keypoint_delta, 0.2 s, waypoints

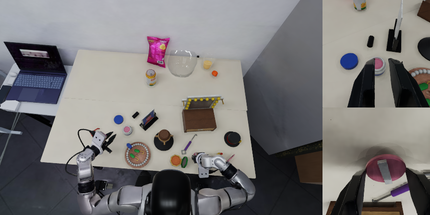R 213 973 132, -1 97 26, -100 1 -9, 46. L -227 827 218, 53 42 74, 81 0 -58, 16. Camera 1001, 1 92 40, 100 -1 0

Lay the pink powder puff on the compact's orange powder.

R498475500453501496543500504 L500499501504501496497501501
